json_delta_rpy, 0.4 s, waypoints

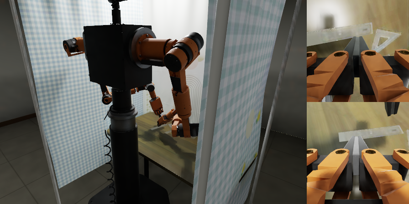R 424 78 59, 32 67 -67, 90 -43 0, 0. L 498 113 79, 31 -12 -94, 88 -33 34, 0. Camera -602 -723 726, 72 60 -34, 64 -77 0

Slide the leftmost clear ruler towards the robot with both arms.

{"right": {"position": {"x": -0.8, "y": 34.1, "z": -15.5}, "rotation": {"roll": -0.2, "pitch": 0.0, "yaw": 0.1}}, "left": {"position": {"x": 38.5, "y": -2.6, "z": -38.6}, "rotation": {"roll": 1.7, "pitch": 3.3, "yaw": -3.7}}}
